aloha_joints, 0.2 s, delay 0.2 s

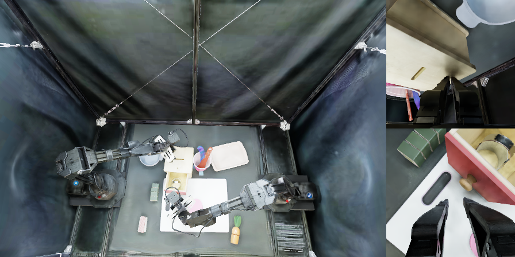R joints 19 36 -11 -41 58 88, -70 85 62, 46 38 -80, 66 -75 2, 21. L joints 27 -3 35 11 21 -17, 203 105 122, 33 -48 -81, 82 57 0, 0. Camera -213 6 1221, 45 0 -89, 2 -100 1
[0.475, -0.056, 0.616, 0.198, 0.368, -0.302, 0.00, 0.327, 0.629, -0.199, -0.718, 1.008, 1.542, 0.33]

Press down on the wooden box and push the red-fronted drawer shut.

[0.476, -0.041, 0.626, 0.190, 0.378, -0.303, 0.00, 0.338, 0.622, -0.207, -0.735, 1.015, 1.561, 0.33]
